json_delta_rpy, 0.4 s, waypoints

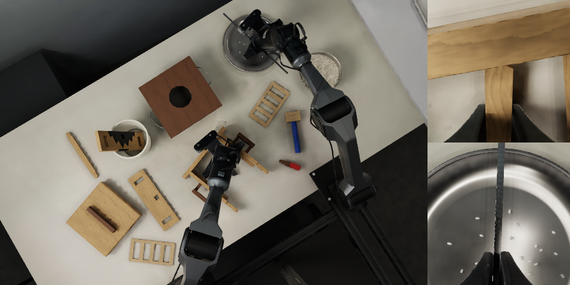R 572 -302 53, 39 11 -92, 25 -97 0, 4. L 289 -16 13, 0 0 -100, 16 -99 0, 16. Camera 247 52 1331, 8 -5 -100, -52 -86 0

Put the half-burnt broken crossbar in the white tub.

{"right": {"position": {"x": 0.0, "y": 0.1, "z": 0.1}, "grip": 0.00}, "left": {"position": {"x": -0.2, "y": 0.5, "z": 46.4}, "rotation": {"roll": -2.7, "pitch": -2.0, "yaw": 0.0}, "grip": 0.00}}
